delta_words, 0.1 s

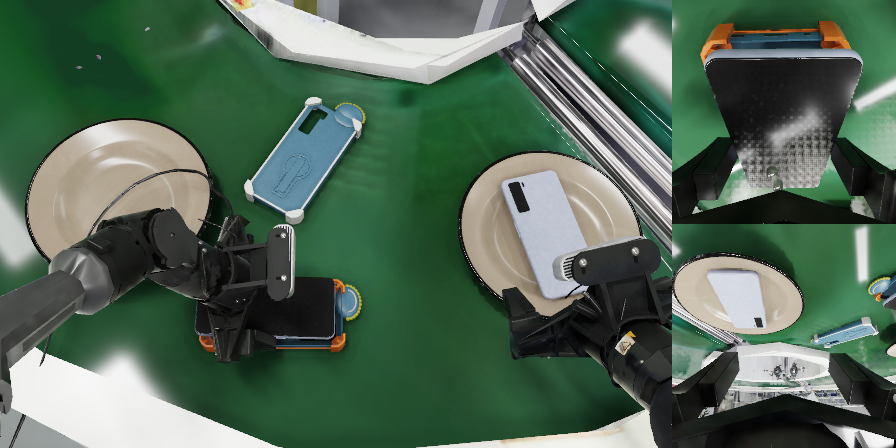R 240 679 238, -17 74 65, -96 1 -26, 83. L -59 826 268, 46 89 1, 1 -2 100, 75. Camera 871, 3 91 41, 100 -3 0

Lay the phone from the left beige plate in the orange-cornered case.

R right 0 tipaway 0 open 1 L right 8 up 3 near 4 tipnear 2 ccw 1 tipright 2 close 12
